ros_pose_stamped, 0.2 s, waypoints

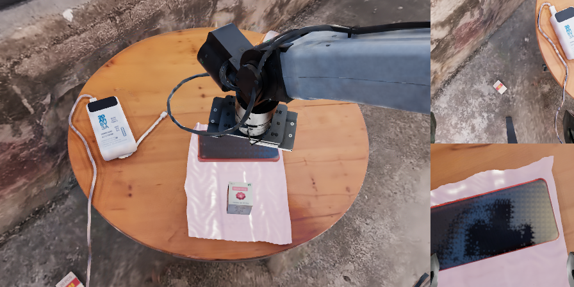R 343 -150 85, 37 -13 -92, -31 -95 2, 97. L 272 348 319, 47 -2 -88, -3 -100 0, 98. Camera 6 -31 529, 58 -9 -81, -10 -99 5
right_pose: {position: {x: 0.3434, y: -0.1500, z: 0.0850}, orientation: {x: 0.968, y: -0.150, z: 0.196, w: 0.039}}
right_gripper: {position: 0.0972}
left_pose: {position: {x: 0.2719, y: 0.3478, z: 0.3188}, orientation: {x: 0.969, y: -0.016, z: 0.245, w: 0.005}}
left_gripper: {position: 0.0982}

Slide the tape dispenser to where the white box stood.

right_pose: {position: {x: 0.3921, y: -0.1582, z: 0.0959}, orientation: {x: 0.954, y: -0.166, z: 0.243, w: 0.051}}
right_gripper: {position: 0.0982}
left_pose: {position: {x: 0.2718, y: 0.3478, z: 0.3188}, orientation: {x: 0.969, y: -0.016, z: 0.245, w: 0.005}}
